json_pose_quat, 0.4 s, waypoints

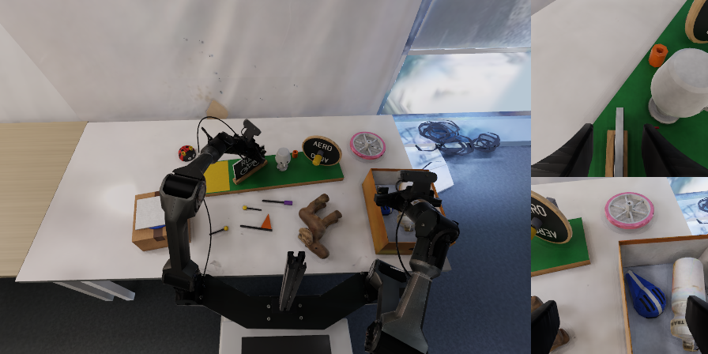R 201 -323 283, 77 -7 -63, -8 -100 0, 93. L 480 77 131, 45 -54 -71, -76 -65 1, 36. Camera -196 46 966, 55 1 -84, 0 -100 -1
{"right": {"position": [0.201, -0.323, 0.283], "rotation": [0.020, 0.903, -0.036, 0.427], "gripper": 0.093}, "left": {"position": [0.480, 0.077, 0.131], "rotation": [0.163, 0.838, -0.388, 0.346], "gripper": 0.036}}

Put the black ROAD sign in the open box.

{"right": {"position": [0.205, -0.314, 0.278], "rotation": [-0.048, 0.903, -0.105, 0.413], "gripper": 0.039}, "left": {"position": [0.480, 0.078, 0.143], "rotation": [0.164, 0.838, -0.388, 0.347], "gripper": 0.000}}
